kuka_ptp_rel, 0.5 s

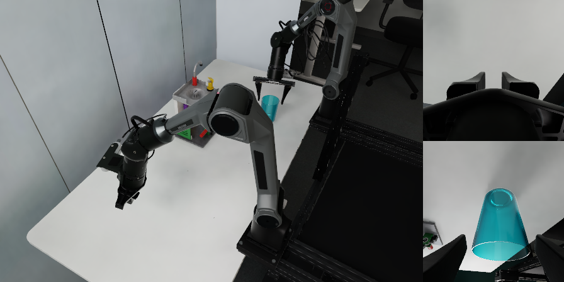R joints -12 98 -42 29 56 39, 220 -260 99, -13 46 -88, -96 -30 -1, 86. L joints 18 105 -61 -1 37 1, 364 408 130, 25 7 -97, -28 96 0, 23. Camera -106 758 851, 37 -63 -69, -86 -51 0

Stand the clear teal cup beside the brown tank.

R: PTP_REL {A1 0.71, A2 3.45, A3 1.89, A4 2.44, A5 -4.78, A6 -3.00}
R: GRIP(85.8)
L: GRIP(22.3)
